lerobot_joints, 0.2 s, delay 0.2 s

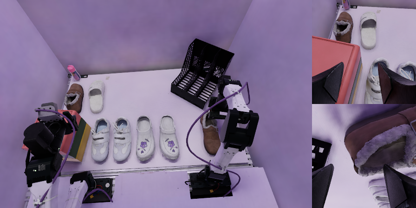R joints -15 107 87 -71 4 92, 340 -366 95, -4 -7 -100, -96 28 1, 82. L joints 8 35 53 -33 1 1, 242 336 311, 96 13 -24, 13 -99 -1, 57. Camera -100 -49 924, 53 0 -85, -5 -100 -3
{"right_j1.pos": -14.5, "right_j2.pos": 107.0, "right_j3.pos": 86.8, "right_j4.pos": -70.8, "right_j5.pos": 4.1, "right_j6.pos": 92.0, "right_grip.pos": 99, "left_j1.pos": 8.0, "left_j2.pos": 34.6, "left_j3.pos": 53.3, "left_j4.pos": -32.7, "left_j5.pos": 1.0, "left_j6.pos": 0.6, "left_grip.pos": 69}

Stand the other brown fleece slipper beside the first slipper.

{"right_j1.pos": -15.7, "right_j2.pos": 106.5, "right_j3.pos": 92.7, "right_j4.pos": -77.5, "right_j5.pos": 4.4, "right_j6.pos": 90.9, "right_grip.pos": 100, "left_j1.pos": 6.4, "left_j2.pos": 40.1, "left_j3.pos": 57.9, "left_j4.pos": -36.1, "left_j5.pos": -3.7, "left_j6.pos": -6.0, "left_grip.pos": 78}
